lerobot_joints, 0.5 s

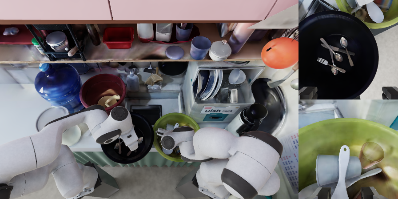R joints -47 -15 44 -169 -55 156 165, 247 -175 138, 45 -25 -86, -36 -93 8, 35. L joints 0 -39 -1 -159 0 120 45, 176 112 310, 0 1 -100, -84 -54 -1, 78. Camera -135 -12 1233, 51 0 -86, 0 -100 0
{"right_j1.pos": -46.5, "right_j2.pos": -15.5, "right_j3.pos": 44.4, "right_j4.pos": -169.2, "right_j5.pos": -55.0, "right_j6.pos": 156.0, "right_j7.pos": 164.6, "right_grip.pos": 45, "left_j1.pos": -0.2, "left_j2.pos": -39.2, "left_j3.pos": -0.6, "left_j4.pos": -159.3, "left_j5.pos": 0.0, "left_j6.pos": 119.6, "left_j7.pos": 45.3, "left_grip.pos": 100}

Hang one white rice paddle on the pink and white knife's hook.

{"right_j1.pos": -68.1, "right_j2.pos": -20.2, "right_j3.pos": 70.9, "right_j4.pos": -169.6, "right_j5.pos": -41.8, "right_j6.pos": 163.7, "right_j7.pos": 165.3, "right_grip.pos": 45, "left_j1.pos": -0.2, "left_j2.pos": -39.2, "left_j3.pos": -0.6, "left_j4.pos": -159.3, "left_j5.pos": 0.0, "left_j6.pos": 119.6, "left_j7.pos": 45.3, "left_grip.pos": 100}
